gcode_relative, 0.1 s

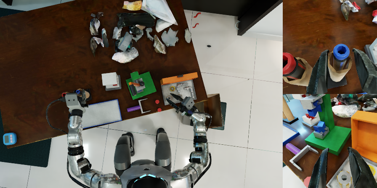R 349 -142 106, 65 75 -13, 73 -66 -18, 26. L 394 291 152, 91 0 -42, 0 -100 1, 33. Camera 261 5 1189, 10 -1 -99, -5 -100 0

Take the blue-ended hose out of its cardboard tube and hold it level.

T1 G91 G1 X0.0 Y0.0 Z0.0 A0.0 B0.0 C0.0 S26.3
T2 G91 G1 X0.0 Y0.0 Z0.0 A0.0 B0.0 C0.0 S0.0
